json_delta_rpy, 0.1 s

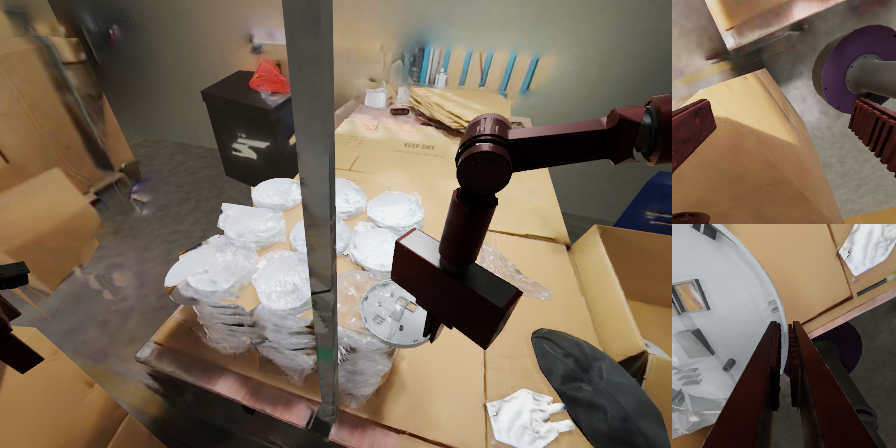R 460 -149 228, 0 0 -100, -75 -66 1, 4. L 386 396 343, 0 -4 -100, -63 -77 3, 92. Base. Camera 175 0 692, 77 1 -64, 0 -100 -1

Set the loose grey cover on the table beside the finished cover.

{"right": {"position": {"x": 1.4, "y": -1.7, "z": 7.4}, "rotation": {"roll": -0.2, "pitch": -0.4, "yaw": -0.1}, "grip": 0.00}}
